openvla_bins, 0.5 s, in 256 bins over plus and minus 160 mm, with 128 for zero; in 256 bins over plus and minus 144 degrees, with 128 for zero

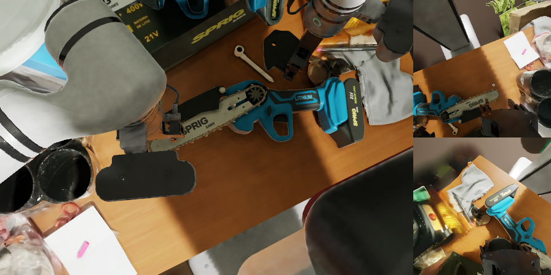R 152 -133 690, -4 19 98, -47 86 -19, 60. L -79 -1 621, 0 18 98, -100 8 -2, 54. Camera 763, 0 -19 -98

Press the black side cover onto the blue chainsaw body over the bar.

116 139 125 129 123 112 77 128 128 128 128 128 128 216
